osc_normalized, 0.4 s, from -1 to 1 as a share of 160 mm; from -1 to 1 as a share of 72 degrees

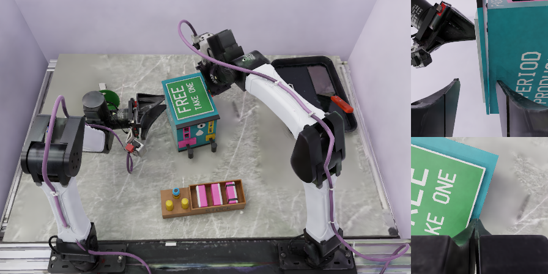R 445 -22 189, 52 37 -77, 57 -82 -1, 0. L 396 117 177, 10 -100 0, 1 0 -100, 43. Camera -174 22 975, 50 -3 -87, -2 -100 3

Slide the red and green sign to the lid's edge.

[-0.038, 0.121, -0.002, 0.000, 0.000, 0.000, 1.00, 0.001, 0.003, -0.001, 0.000, -0.002, 0.001, 0.08]
